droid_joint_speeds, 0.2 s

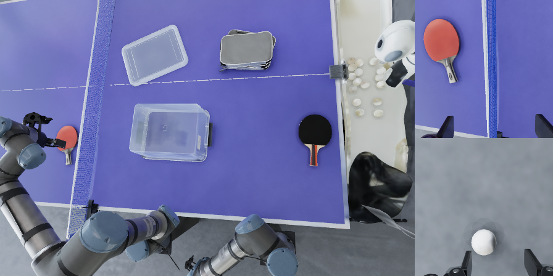R joints 46 -206 -50 -15 90 76, -330 198 85, 0 0 -100, 87 -50 0, 62. L joints -41 -94 -86 -81 102 49, 429 679 1097, -5 26 -97, 0 -97 -26, 87. Camera 306 -200 1943, 18 21 -96, 4 -98 -20

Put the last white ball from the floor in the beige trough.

[0.01, -0.08, 0.15, -0.07, 0.00, 0.01, 0.29, 0.00, 0.00, 0.00, 0.00, 0.00, 0.00, 0.00]
